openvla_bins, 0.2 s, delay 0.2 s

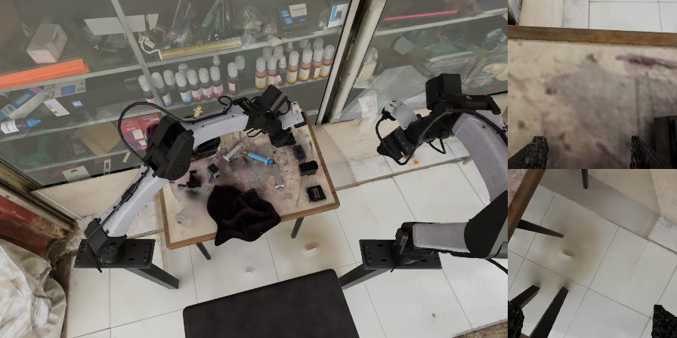R 378 -72 808, -23 18 96, 78 -56 29, 79. L 123 -111 992, 62 23 75, 24 85 -46, 52. Camera 837, -1 -48 -88

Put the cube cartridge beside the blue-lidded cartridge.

128 128 128 128 128 128 213 117 93 62 145 140 110 141
